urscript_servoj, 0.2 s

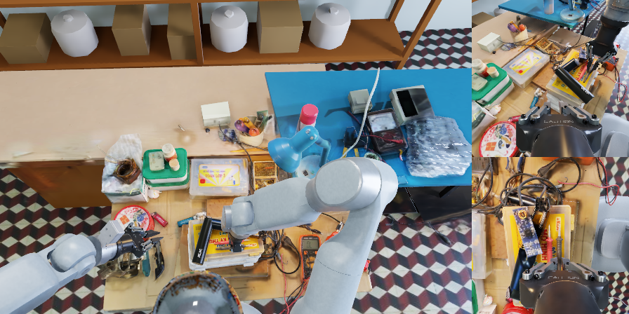R joints -108 -75 62 122 -89 26 11, 315 -57 192, -1 14 -99, -100 -5 0, 10. L joints 57 26 -10 -139 -84 17 10, 331 161 296, 37 -52 -77, -82 -57 -1, 18. Camera -7 -47 1363, 49 -3 -87, -5 -100 1
servoj([-1.8905, -1.3014, 1.0743, 2.1361, -1.5516, 0.4615, 0.1907]) # right
rq_move(231) # right
servoj([0.9990, 0.4539, -0.1682, -2.4211, -1.4737, 0.2942, 0.1752]) # left
rq_move(210) # left

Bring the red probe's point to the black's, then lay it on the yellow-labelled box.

servoj([-1.9085, -1.2967, 1.0801, 2.1336, -1.5598, 0.4705, 0.1820]) # right
rq_move(255) # right
rq_move(211) # left
